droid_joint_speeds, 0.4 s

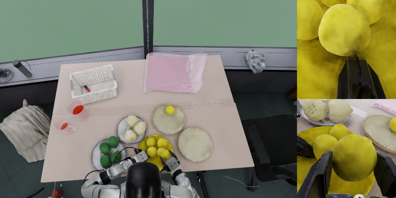R joints 34 -39 10 -53 14 14 4, 192 -101 91, 83 46 -32, 52 -85 12, 50. L joints -18 44 -47 -36 -30 40 -1, 193 -11 14, 40 -70 -59, -88 -48 -1, 0. Camera 22 -19 1097, 44 1 -90, 0 -100 -1

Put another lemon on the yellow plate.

[-0.02, 0.20, 0.39, 0.19, -0.11, 0.21, -0.12, 0.63, -0.01, 0.00, 0.01, 0.00, -0.01, 0.01, -0.01, 1.00]
